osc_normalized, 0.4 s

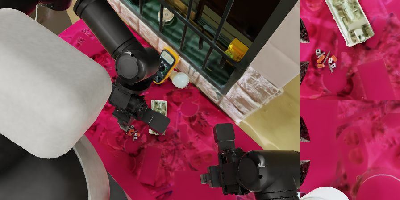R 298 -275 78, 1 0 -100, 76 -65 0, 29. L 238 41 71, 0 -1 -100, -97 -25 0, 28. Camera 119 -177 939, 24 25 -94, 73 -69 0

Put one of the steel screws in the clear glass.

[0.000, 0.000, 0.000, 0.000, 0.000, 0.000, 0.40, 0.004, -0.041, -0.036, -0.003, 0.002, 0.436, 0.39]
